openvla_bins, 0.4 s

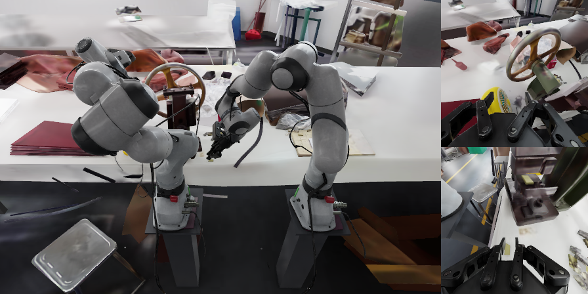R -60 46 1367, -65 57 50, 0 -66 75, 27. L -416 -285 1228, 17 19 97, 95 22 -21, 78. Camera 966, 0 -75 -66

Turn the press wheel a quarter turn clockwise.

148 98 138 128 132 133 81 127 119 136 144 144 144 219
